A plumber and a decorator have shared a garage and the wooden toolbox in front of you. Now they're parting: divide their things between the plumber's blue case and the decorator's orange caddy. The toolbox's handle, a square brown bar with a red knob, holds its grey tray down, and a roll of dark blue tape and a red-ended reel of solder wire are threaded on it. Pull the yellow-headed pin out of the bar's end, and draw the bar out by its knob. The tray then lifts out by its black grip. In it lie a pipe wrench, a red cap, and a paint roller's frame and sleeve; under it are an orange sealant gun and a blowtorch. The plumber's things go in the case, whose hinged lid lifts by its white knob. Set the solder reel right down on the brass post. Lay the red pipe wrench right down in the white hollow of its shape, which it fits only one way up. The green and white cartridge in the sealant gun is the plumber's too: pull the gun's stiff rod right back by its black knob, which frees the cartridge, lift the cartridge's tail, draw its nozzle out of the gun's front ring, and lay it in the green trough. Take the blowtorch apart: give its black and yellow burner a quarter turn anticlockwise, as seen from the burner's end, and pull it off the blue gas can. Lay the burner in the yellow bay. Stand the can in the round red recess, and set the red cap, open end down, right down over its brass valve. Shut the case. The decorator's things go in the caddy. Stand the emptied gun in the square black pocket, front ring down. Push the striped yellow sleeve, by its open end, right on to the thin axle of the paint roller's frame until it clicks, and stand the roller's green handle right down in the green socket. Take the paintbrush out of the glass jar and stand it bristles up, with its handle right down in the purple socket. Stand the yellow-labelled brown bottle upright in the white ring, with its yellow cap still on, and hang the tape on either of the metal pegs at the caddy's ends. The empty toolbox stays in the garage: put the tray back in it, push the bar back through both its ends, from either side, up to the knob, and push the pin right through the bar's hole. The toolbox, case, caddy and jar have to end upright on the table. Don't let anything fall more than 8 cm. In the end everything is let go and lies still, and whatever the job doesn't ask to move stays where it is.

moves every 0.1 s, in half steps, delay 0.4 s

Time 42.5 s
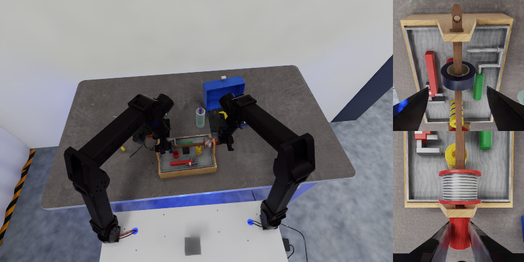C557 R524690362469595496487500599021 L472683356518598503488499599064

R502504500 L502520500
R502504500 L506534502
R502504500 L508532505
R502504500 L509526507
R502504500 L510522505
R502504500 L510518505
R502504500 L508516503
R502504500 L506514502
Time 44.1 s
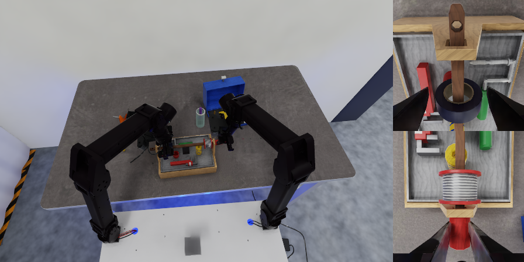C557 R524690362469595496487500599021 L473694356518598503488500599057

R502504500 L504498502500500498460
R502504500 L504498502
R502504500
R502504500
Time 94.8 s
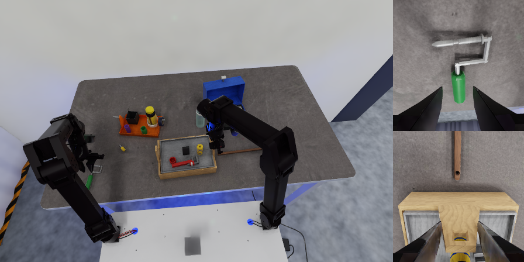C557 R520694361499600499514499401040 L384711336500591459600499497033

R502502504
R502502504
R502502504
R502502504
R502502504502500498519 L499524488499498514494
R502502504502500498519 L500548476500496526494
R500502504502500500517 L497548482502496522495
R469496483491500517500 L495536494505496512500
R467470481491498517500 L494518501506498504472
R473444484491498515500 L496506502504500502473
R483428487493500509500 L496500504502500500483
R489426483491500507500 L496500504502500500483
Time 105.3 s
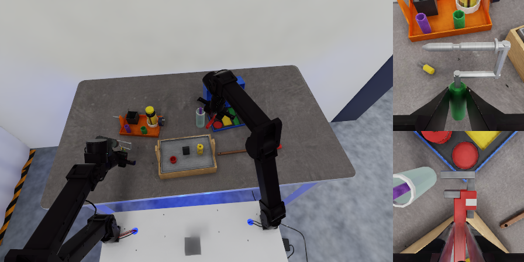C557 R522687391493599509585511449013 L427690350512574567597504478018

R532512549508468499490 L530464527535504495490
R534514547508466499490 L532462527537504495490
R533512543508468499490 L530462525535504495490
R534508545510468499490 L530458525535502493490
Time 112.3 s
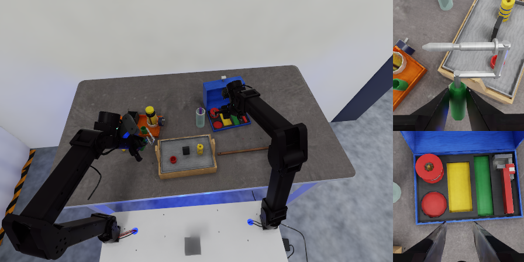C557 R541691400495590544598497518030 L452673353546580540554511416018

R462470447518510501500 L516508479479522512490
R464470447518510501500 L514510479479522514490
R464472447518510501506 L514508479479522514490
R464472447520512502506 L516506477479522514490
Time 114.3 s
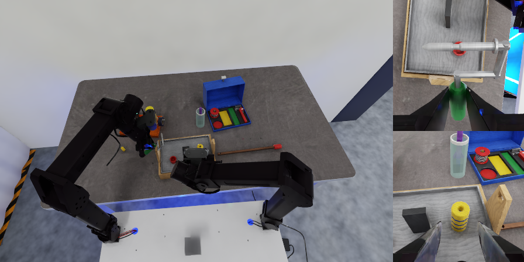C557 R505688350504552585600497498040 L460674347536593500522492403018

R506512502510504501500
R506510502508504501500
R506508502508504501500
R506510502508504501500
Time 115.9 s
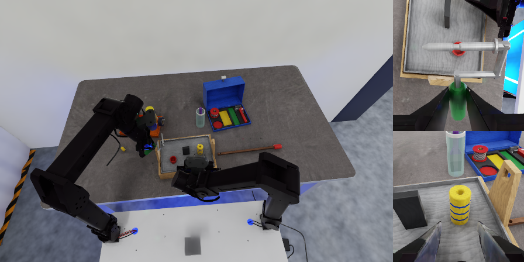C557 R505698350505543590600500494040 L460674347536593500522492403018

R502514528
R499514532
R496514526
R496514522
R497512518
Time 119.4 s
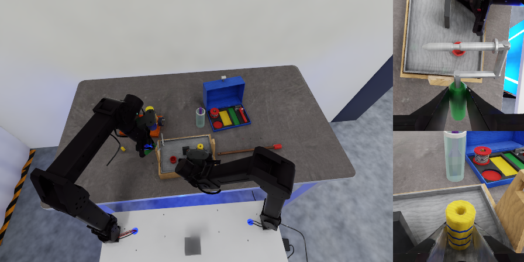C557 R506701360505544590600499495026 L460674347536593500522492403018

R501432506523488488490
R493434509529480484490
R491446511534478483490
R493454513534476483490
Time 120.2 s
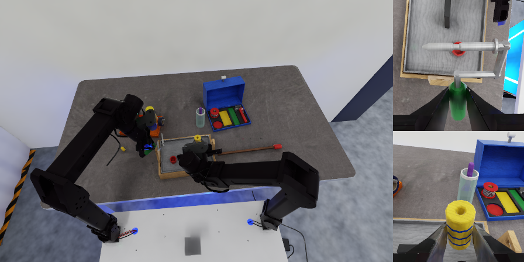C557 R503683361492533594598488513026 L460674347536593500522492403018

R493446515531474489490
R495446516531474489490
R495448514531474489490
R495448514531474489490
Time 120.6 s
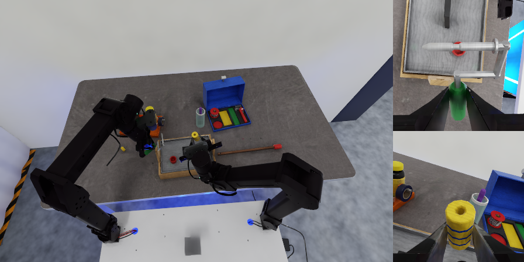C557 R501678364475519595592474529026 L460674347536593500522492403018

R495448514531474489490
R495448516531476489490
R493452513531474489490
R493452513531474489490
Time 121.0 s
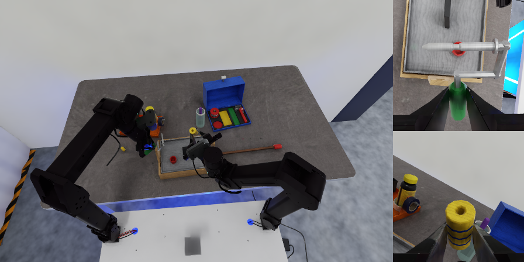C557 R499672367458508590581459541026 L460674347536593500522492403018

R493450515531474491490
R491452515533476491490 L518494501500498502490
R491454515533476489490 L538488503500496504490
R491456513533476489490 L549490508
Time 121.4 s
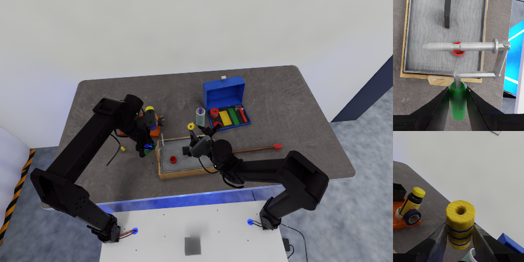C557 R497667369441499581567444549026 L460674347536593500522492403018

R491458513533476489490 L547496510500496502490
R489464513533476489490 L547504512500498500490
R489466513533478487490 L549506512502500498490
R487472513535480487490 L551506510
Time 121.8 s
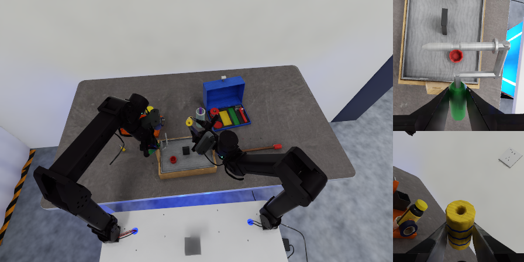C557 R494662372426492567552430550026 L466673347536593499522491403018

R487478513533480485490 L551504508
R485486511533482485490 L531500509
R485488509535482485490 L511498509
R483498509534484483490 L499498510
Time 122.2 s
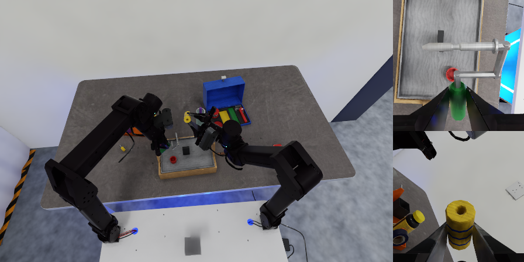C557 R492658374415489552538419545026 L474674348536593498521490403018

R481504508534486481490 L497500508
R479512506534488479490 L497500508
R479518506534490479490 L497500508
R487510507523498486490 L500500506
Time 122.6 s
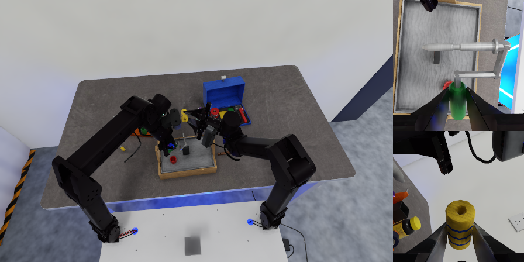C557 R488658375406491533520407530026 L481674348537593498521490403019

R492504499519500490490 L500500504
R495500492517502491490
R495498490515500493490
R499494490508502497490
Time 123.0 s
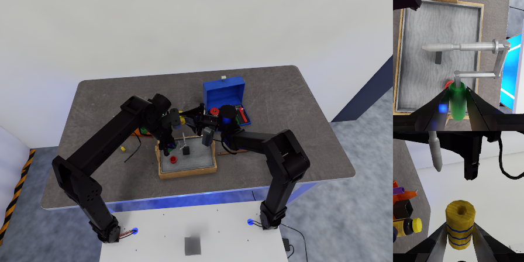C557 R485661375402498521506401515026 L480674348536593499521490403019

R501494490504506500490
R503490488502506502490
R503488492504506502490
R504486494504508502490
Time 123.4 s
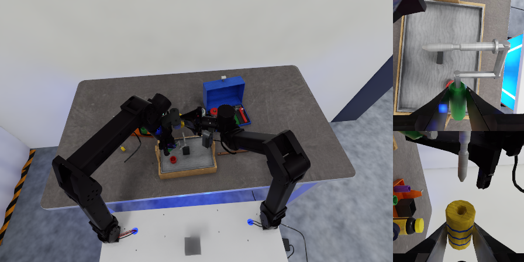C557 R484664373402503518498400505026 L480674349536593500522491403019

R502488498504508502490
R500488504502508502490
R499488508502508502490
R501488508502508502490
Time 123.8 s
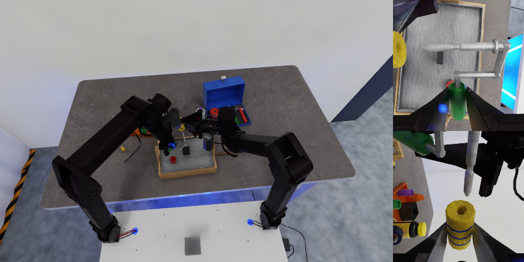C557 R484664370401503517498400505026 L480674349536593500522491403019

R501488510502508502490
R501488508502508502490
R500490506
R500492504
hold
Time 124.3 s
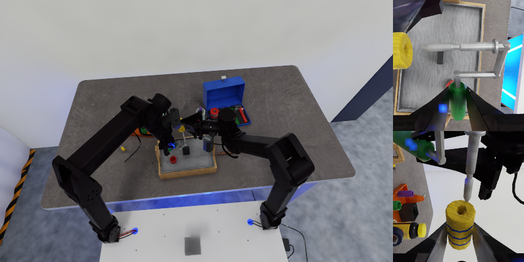C557 R484664369402503517498400505026 L480674349536593500522491403019

hold
hold
hold
R502500496498500500490
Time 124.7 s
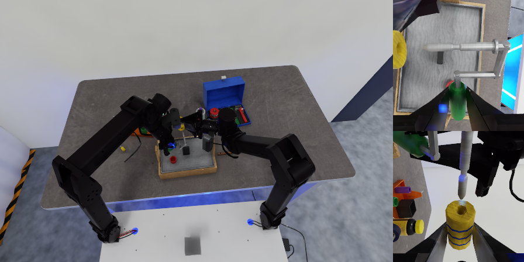C557 R484663370402502520498400504026 L480674349536593500522491403019

R503502492494502500490
R505504488492502499490
R503508486492502499490
R503506486
R503504484
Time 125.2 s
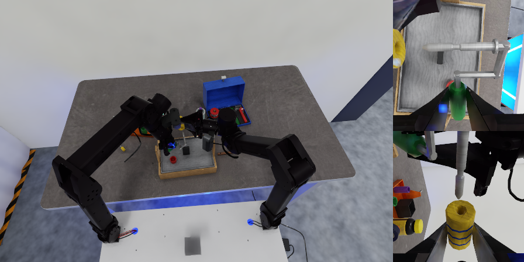C557 R484663370402502520499400504026 L480674349536593500522491403019

R503504484
R503504484
R506504478
R506500470
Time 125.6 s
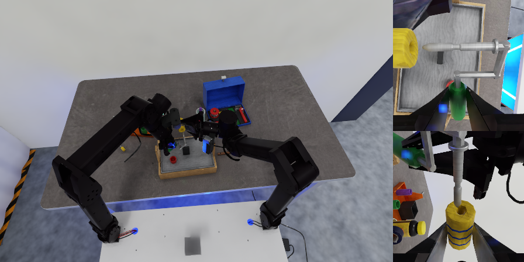C557 R485662367402503521499400507026 L480674349536593500522491403019

R505500462
R505498462
R504500474
R504500478
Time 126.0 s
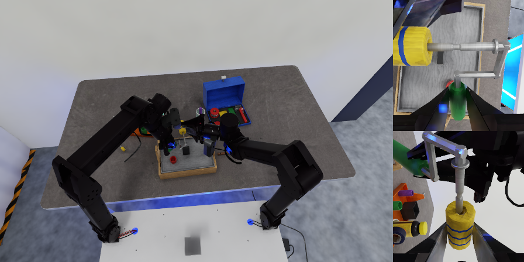C557 R486663365403503522499400508026 L480674349536593500522491403019

R504500476
R502500476
R502500478
R502500478
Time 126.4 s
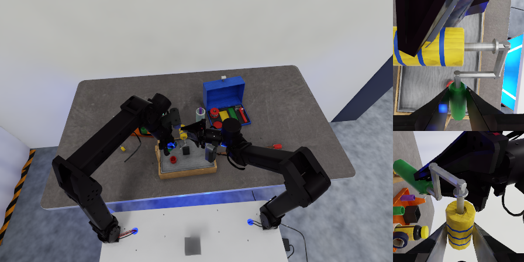C557 R487662359403503522499400508026 L480674349536593500522491403019

R500500478
R500500478 L496500504
R500500474500494500490 L496500504
R500500474500494500490 L496500506
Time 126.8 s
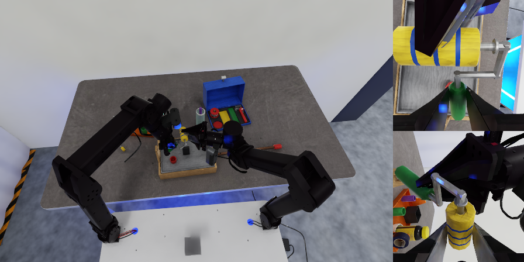C557 R488662356403503524499400508026 L481674348537593499521491403019

R498500478500492500490 L493502507
R498500480500490500490 L493502509
R496500480500490500490 L493502509
R496500480500490500490 L493502507
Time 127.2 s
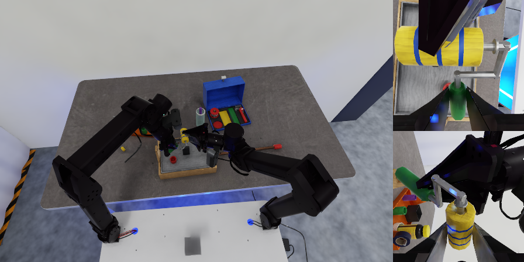C557 R489662355403503526499400508026 L482674347537593498519490402018

R496500482502490500490 L493502507
R497500482502490500490 L496502506
R497500484502490500490 L496502504
R497498488502494500490
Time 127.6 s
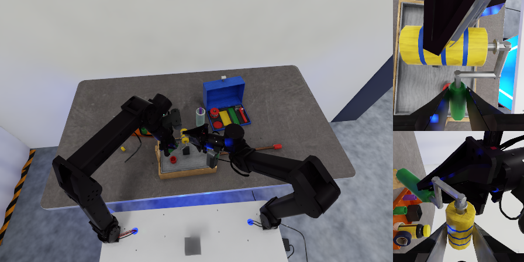C557 R489662354404503526499400508026 L481674347537593498520490402018

R497498488502494500490
R497498490502494500490
R499500490500494500490
R499500490
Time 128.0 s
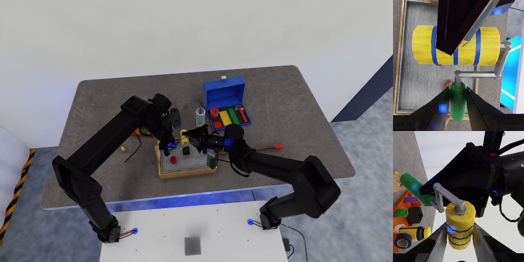C557 R489662353403504525499400508026 L481674348537593499521491403018

R497498492
R497498492
R497498492
R497498492
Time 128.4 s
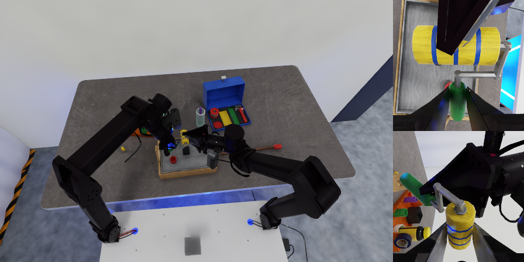C557 R489662353403504524498400508026 L481674348537593499521491403018

R497498492
R497498492
R497498494
R497498494
R497498494
R497498494
R497498494500496500517
R499498494500496500517
R498498496500496500514
R506504529500516498500 L524494476493510489490
R507506531500518498500 L526494474493512487490
R506504525500514500500 L516494481495508492490
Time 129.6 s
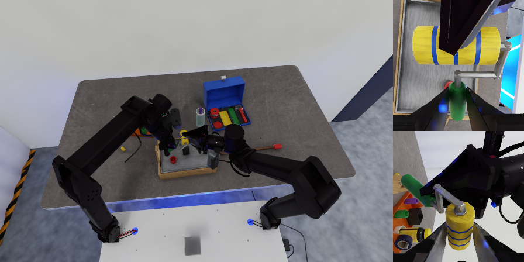C557 R488662350402503519498400508034 L479675350534594502524493403018

R504502518498510500500 L509494489497504494490
R518502505 L505494492
R534500497 L504496496
R549502490
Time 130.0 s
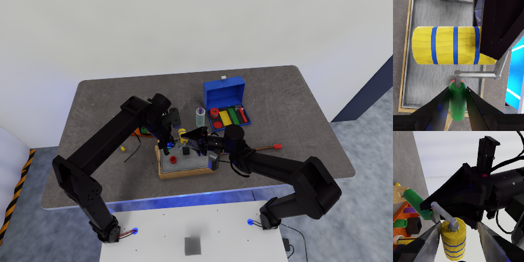C557 R488661350402503518498400507042 L479675350534594502523493403018

R553504484
R547508490486508501500 L498500530508490495490
R536512499474516502500 L495502560515480489490
R534516507466524503500 L491502580519470486490
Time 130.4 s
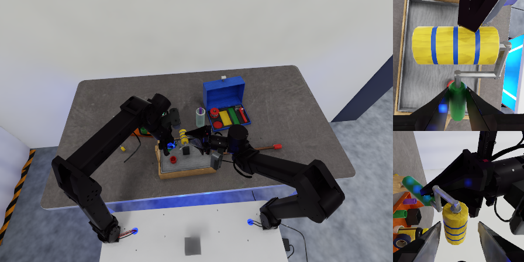C557 R493661351403503522499400507042 L480674349536593500522491403018

R535516513464528503500 L491504582519466484490
R535516513463528505500 L486504573519464484490
R535518513463528505500 L480504569520462482490
R535518511463528505500 L475502562519462484490
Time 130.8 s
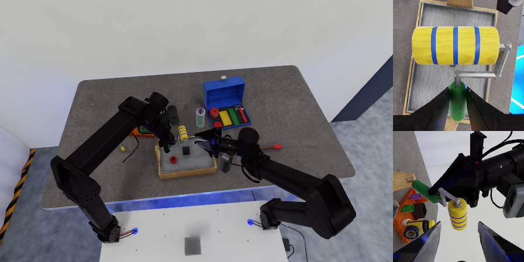C557 R500661350404503526500401513042 L480675353539592505526494404018

R535516511463528505500 L469502560519462484490
R535518511463528505505 L466504551519460484490
R535520511463528505505 L460504549517460483490
R535518511463528505500 L456502547517460483490
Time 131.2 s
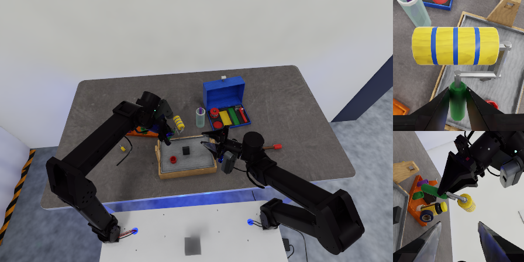C557 R507663352410509543507406535042 L477676366545585526548501412018

R535516511463528505500 L452502546519458484490
R535510511465528505500 L448504542519458484490
R535510509467528507500 L444504542519458486490
R535512509467528507500 L438504543521458486490
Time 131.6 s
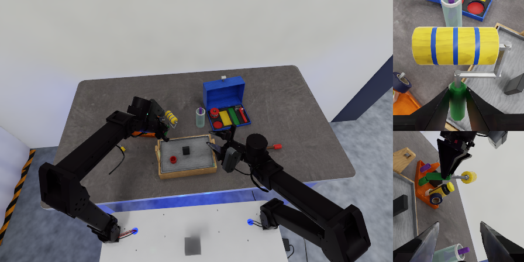C557 R514665354419517555517416551046 L470679374546578543566503425018

R535510509467528507500 L436502543521458486490
R535508511467528505500 L432502545523460486490
R535508509467528505500 L430502546525460488490
R533510509467528507505 L428504550527460490490
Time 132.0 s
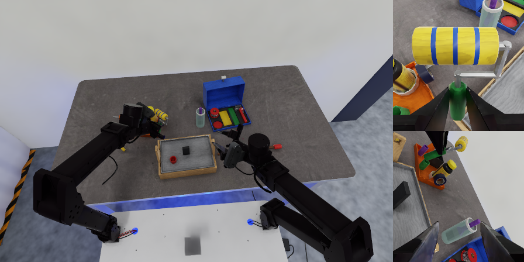C557 R520668356429528564530429564046 L461681379540569560582502443018

R534510507467528507505 L427504552527460490490
R522504504480518504500 L449498538521472492490
R522504504480516504500 L453504538521476494490
R526504506477520506500 L448516544523474494490
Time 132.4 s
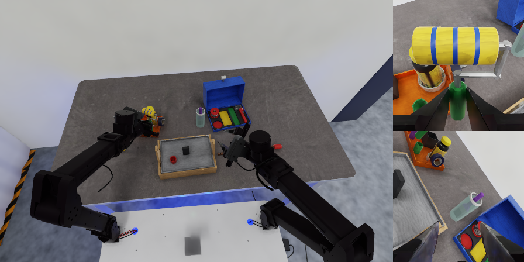C557 R526669357438538569541442570046 L451684384531560574592500461018

R520502506482516504500 L453516534518478496490
R522504506480518504500 L472524520512486497490
R525504508475522506500 L487538513510492499490
R520502506484518505500 L489536507504494500490
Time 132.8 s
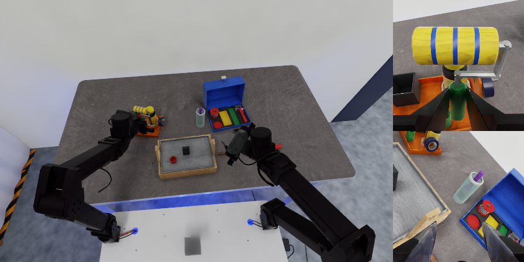C557 R532672359448550569554456572050 L440687392519548585598500478018

R520504504482518504500 L489510507504494500490
R526504506475522506500 L489488509508494501490
R533504509471526506500 L489490507506494500490
R534508507469526505500 L490494505504494500490
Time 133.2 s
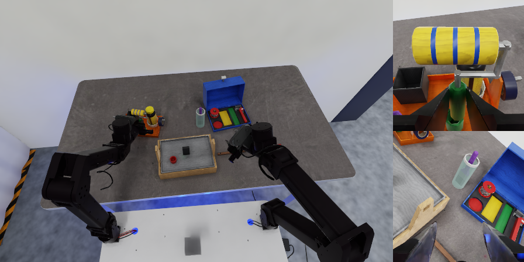C557 R536673360455559567563468571050 L436695394515545588599499484018

R520504502482516504500 L490496505504494500490
R516504501484514505505 L492496503
R518500503484516505505 L496498502
R518502505484516505500
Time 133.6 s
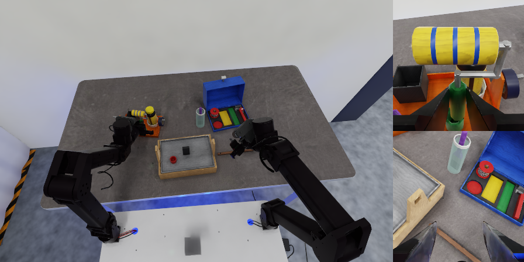C557 R541675361463569562573481565050 L436695395515543589599499484018

R510500503490510503500
R508500503492508503500
R510498505490510503500
R512500505488512505500
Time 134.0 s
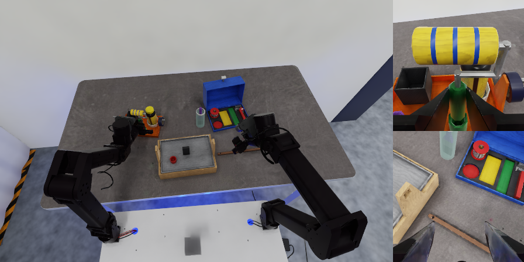C557 R545676362468575557580489559055 L435695395513542590599500486018

R512500503488512505500
R508500501490508503500
R502496502
R498496502
